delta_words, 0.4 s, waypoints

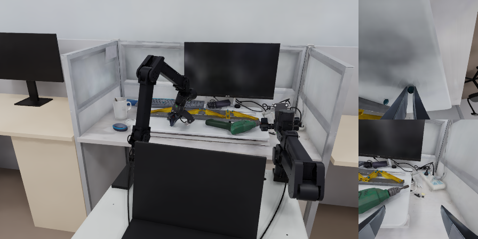R 459 482 1133, 21 11 97, 98 -11 -19, 88. L -34 579 1308, -30 94 17, -50 0 -87, 9. Camera 593, 0 39 92, 100 -1 0

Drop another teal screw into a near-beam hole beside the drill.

R right 0 L right 11 up 22 away 2 tipaway 1 ccw 4 tipright 8 close 9
